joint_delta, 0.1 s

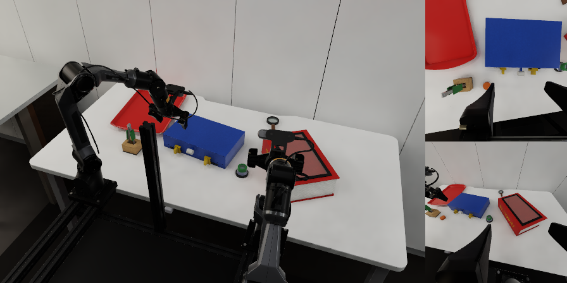R joints 9 0 -29 1 62 -1, 110 -278 289, 87 14 -48, 15 -99 -2, 100. L joints -34 88 -57 8 43 -31, 295 130 186, 33 -9 -94, -14 -99 4, 100. Camera -697 -347 991, 74 24 -63, 31 -95 1

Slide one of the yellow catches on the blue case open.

L442636447514468447500
